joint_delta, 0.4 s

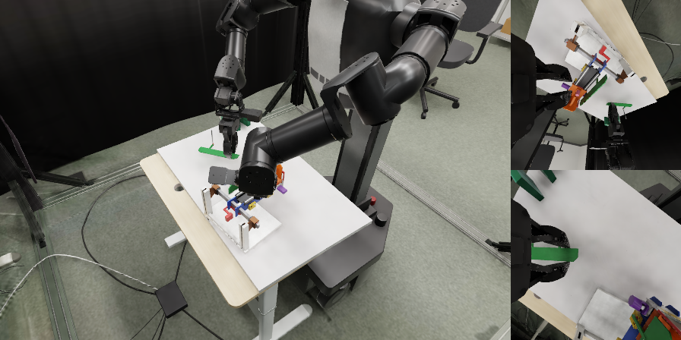R joints -30 -63 71 -112 33 13 56, 305 -249 65, 6 11 -99, 79 60 11, 36. L joints -95 23 -129 -70 110 51 -37, 378 59 199, -38 -52 -76, -53 -55 64, 21. Camera 788 645 964, -40 -59 -70, -83 56 0

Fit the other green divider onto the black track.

R508470491457496432416464 L496540536455679505681496
